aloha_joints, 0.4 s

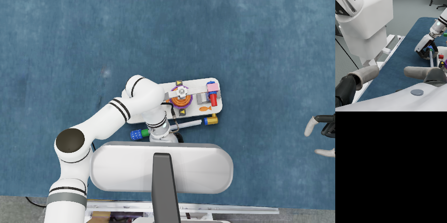R joints -5 -82 102 -63 136 86 141, 257 -305 288, -42 85 -31, 90 43 -6, 35, tips -2 91 128, -16 122 152, -14 79 81, -30 80 71, -46 83 61. L joints -74 -112 -56 -42 -100 81 -21, 313 52 21, 53 10 -84, -83 -14 -54, 12, tips -2 94 118, 21 109 144, 18 80 82, 34 81 71, 54 79 71. Camera 199 41 1120, 15 0 -99, 1 -100 0
[-1.294, -1.957, -0.973, -0.735, -1.748, 1.416, -0.366, 0.13, -0.002, 0.094, 0.118, 0.021, 0.109, 0.144, 0.018, 0.080, 0.082, 0.034, 0.081, 0.071, 0.054, 0.079, 0.071, -0.088, -1.434, 1.788, -1.101, 2.377, 1.497, 2.457, 0.36, -0.002, 0.091, 0.128, -0.016, 0.122, 0.152, -0.014, 0.079, 0.081, -0.030, 0.080, 0.071, -0.046, 0.083, 0.061]

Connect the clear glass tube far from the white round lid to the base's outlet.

[-1.328, -1.971, -0.976, -0.676, -1.757, 1.431, -0.340, 0.00, -0.001, 0.094, 0.119, 0.021, 0.109, 0.144, 0.018, 0.080, 0.082, 0.034, 0.081, 0.071, 0.054, 0.079, 0.071, -0.088, -1.434, 1.788, -1.101, 2.377, 1.497, 2.457, 0.42, -0.002, 0.092, 0.128, -0.016, 0.121, 0.152, -0.014, 0.079, 0.081, -0.030, 0.080, 0.071, -0.046, 0.083, 0.061]
